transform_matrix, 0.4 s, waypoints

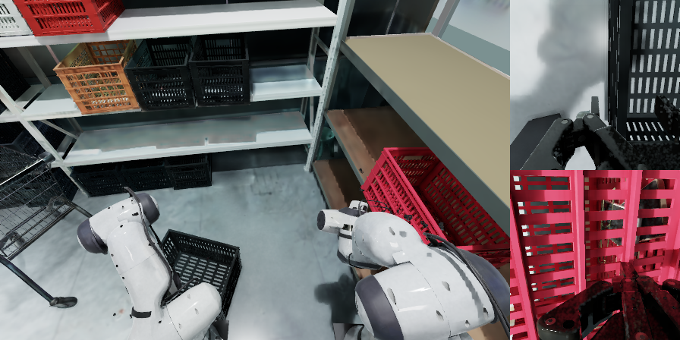R 369 -443 743, 13 -92 -38, -5 38 -93, 0. L 220 506 340, -4 0 -100, 97 -24 -4, 61. Camera -129 78 1607, 68 3 -73, 3 -100 -1
right matrix: -0.990 -0.055 0.133 0.369 -0.144 0.376 -0.915 -0.443 0.000 -0.925 -0.380 0.743; gripper: 0.000
left matrix: 0.238 0.971 -0.036 0.220 0.971 -0.238 0.004 0.506 -0.005 -0.036 -0.999 0.340; gripper: 0.061

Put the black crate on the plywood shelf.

right matrix: -0.990 -0.055 0.133 0.376 -0.144 0.377 -0.915 -0.490 0.000 -0.925 -0.381 0.745
left matrix: 0.234 0.972 -0.036 0.221 0.972 -0.234 0.004 0.503 -0.004 -0.036 -0.999 0.240; gripper: 0.062
